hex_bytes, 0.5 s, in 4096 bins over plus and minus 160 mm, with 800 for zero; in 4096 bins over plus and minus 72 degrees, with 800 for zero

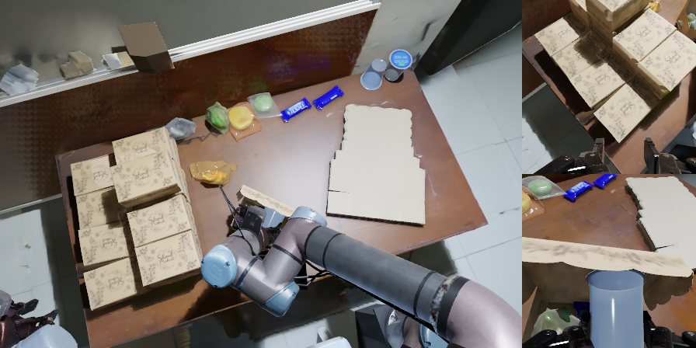R 23 1035 181, 35 83 44, 89 -15 -42, 54. L -453 842 -36, 13 96 27, 91 0 -42, 45. Camera 1146, 0 95 30, 100 0 0

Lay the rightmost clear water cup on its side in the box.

7D47F8839800800800A768008008008008008007C3
